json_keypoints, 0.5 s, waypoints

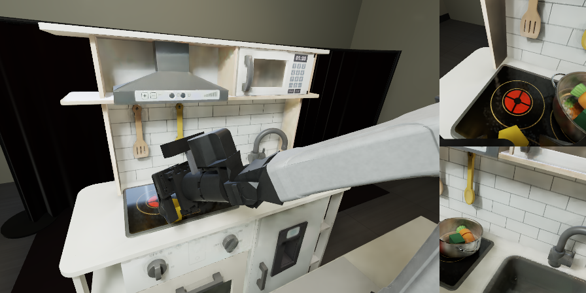R 369 220 41, 82 38 -44, 43 -90 1, 70. Camera -28 305 354, 83 -40 -38, -42 -91 5
{"arm": {"points": [270.7, 174.4, 93.6, 349.5, 260.4, 40.7, 387.6, 179.4, 41.7]}}

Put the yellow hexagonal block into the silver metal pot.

{"arm": {"points": [271.0, 173.8, 94.2, 349.0, 259.8, 40.0, 387.4, 178.8, 41.0]}}
